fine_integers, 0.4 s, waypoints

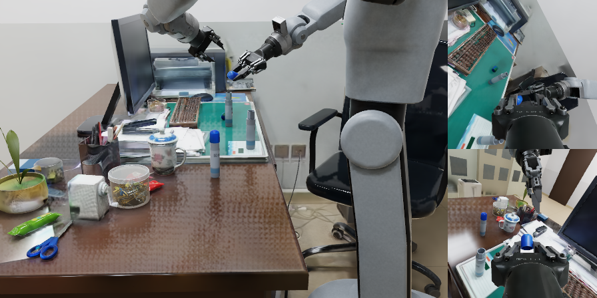R 452 -124 229, 49 76 -43, 87 -40 28, 27. L 482 -75 305, -11 -89 -45, -50 -34 79, 43. Camera -62 1186 488, 36 -87 -34, -92 -38 -1
45196,-12426,22895,-18956,-14616,-14155,2670,48240,-7483,30495,19541,-6011,2228,4304

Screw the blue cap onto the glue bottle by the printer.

46624,-12995,25325,-17957,-15194,-14935,0,48475,-8225,29942,19449,-6062,1871,4178
